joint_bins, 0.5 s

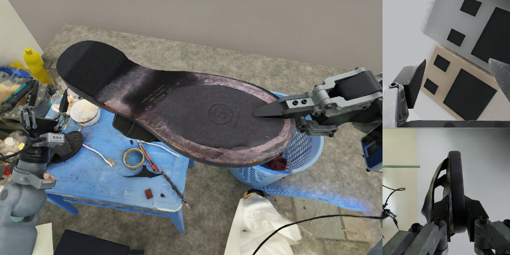R joints 12 52 12 103 49 24 -69, 254 -15 651, -34 94 7, -3 -9 100, 15. L joints 102 -45 -71 -116 9 -23 -17, 446 450 385, 84 -14 52, 41 -46 -79, 71. Camera 105 36 866, 50 8 -86, 15 -99 0

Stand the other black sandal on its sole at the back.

128 128 128 128 128 128 128 0 187 128 55 127 48 161 226 178
